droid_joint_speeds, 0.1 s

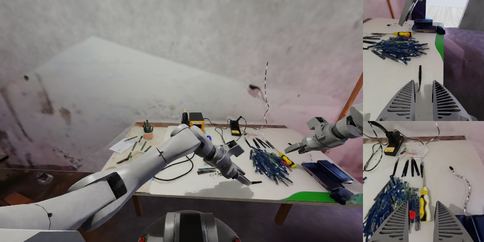R joints -54 -51 -1 -76 16 -73 39, 377 -543 92, 56 6 -83, 2 -100 -6, 64. L joints 46 10 52 -94 -7 56 -44, 228 -244 61, 12 -71 -69, -99 -16 0, 44. Base. Camera -244 23 583, 89 2 -45, 2 -100 -1

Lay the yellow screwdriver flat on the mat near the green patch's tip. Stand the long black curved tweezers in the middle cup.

[0.00, 0.00, 0.00, 0.00, 0.00, 0.00, 0.00, 0.47, 0.00, 0.00, 0.00, 0.00, 0.00, 0.00, 0.00, 0.64, 0.033, 0.002, 0.00]
